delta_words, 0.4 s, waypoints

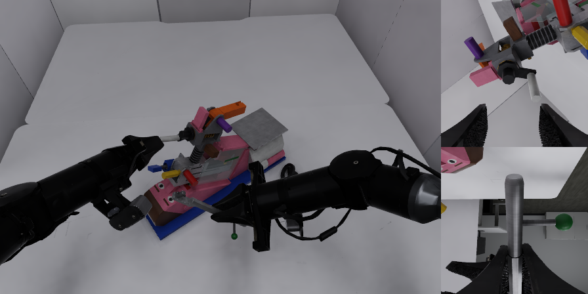R 0 466 241, -86 51 4, -2 4 -100, 11. L -126 419 338, 53 37 77, -65 76 8, 41. Camera 688, 0 77 64, 100 0 0

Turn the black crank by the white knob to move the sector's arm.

R right 6 up 6 away 19 tipaway 14 ccw 5 tipright 2 close 11 L left 10 down 25 away 34 tipnear 2 cw 3 tipright 3 open 1
